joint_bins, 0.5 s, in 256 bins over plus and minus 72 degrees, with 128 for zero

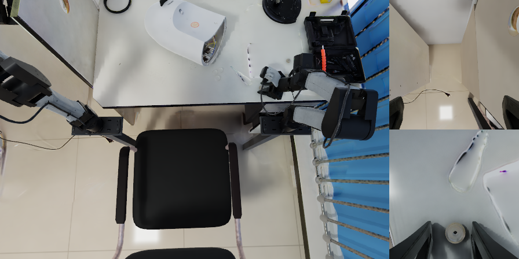R joints -4 66 16 -28 -37 -68, 169 -309 14, 22 60 -77, 93 -36 -1, 42. L joints 40 89 111 -89 18 36, 273 561 319, 49 1 -87, 0 -100 -1, 98. Camera -209 -15 879, 22 0 -98, 0 -100 0

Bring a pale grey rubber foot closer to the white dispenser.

128 128 128 128 128 128 109 128 128 128 128 128 128 255
